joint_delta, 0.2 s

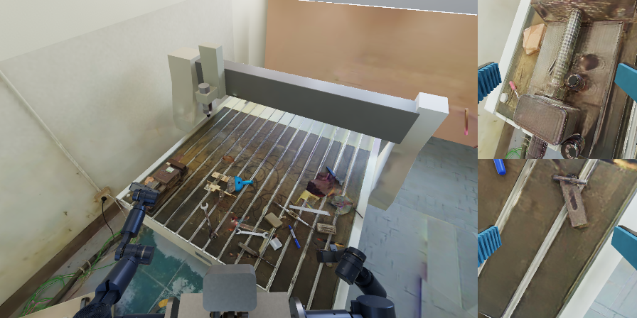R joints 120 -66 61 132 34 -127 -130, 310 -436 144, 29 -1 -96, -3 -100 0, 92. L joints -143 -85 103 -39 5 51 11, 759 553 137, 66 19 -73, -21 -88 -42, 92. Camera -72 -34 1257, 69 1 -72, -1 -100 -3

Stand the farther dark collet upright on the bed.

R500500500500500500500499 L506500499495503496498460
